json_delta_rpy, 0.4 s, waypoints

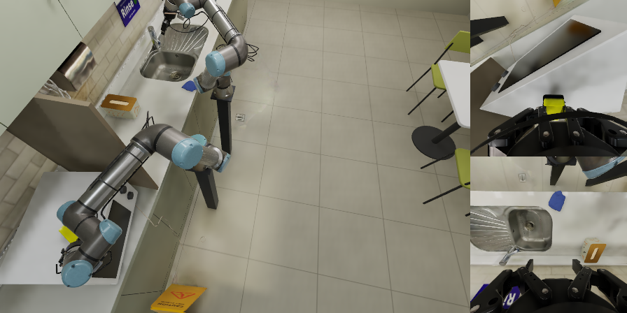R 374 -362 413, 47 0 -88, -2 100 -1, 88. L 300 912 325, 65 -28 -71, 40 92 0, 33. Camera -353 928 1293, 10 -47 -87, -98 -21 0

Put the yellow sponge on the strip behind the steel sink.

{"left": {"position": {"x": -89.6, "y": -127.2, "z": 22.9}, "rotation": {"roll": -1.1, "pitch": 10.5, "yaw": -2.7}, "grip": 0.00}}
